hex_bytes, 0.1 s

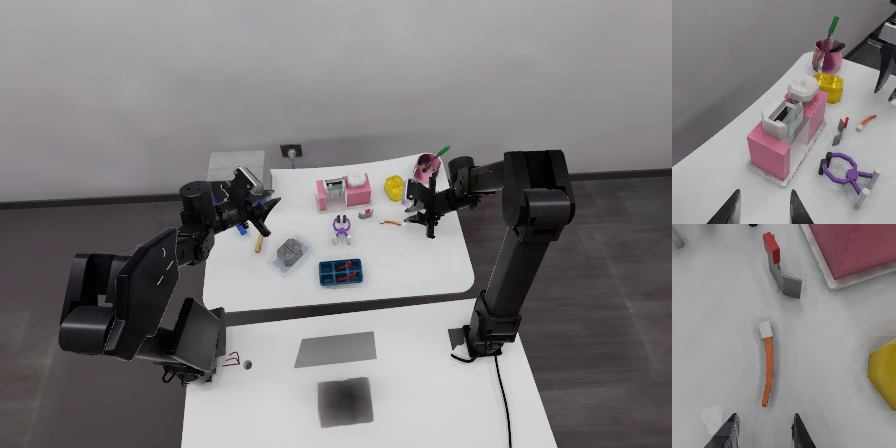R 184 878 479, -65 75 10, 16 0 99, 26. L -158 725 448, 71 35 61, 65 0 -76, 22. Camera 931, -1 89 46, 100 2 0

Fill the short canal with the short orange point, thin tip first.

7FB801801800800800B1B800800800800800800BC6
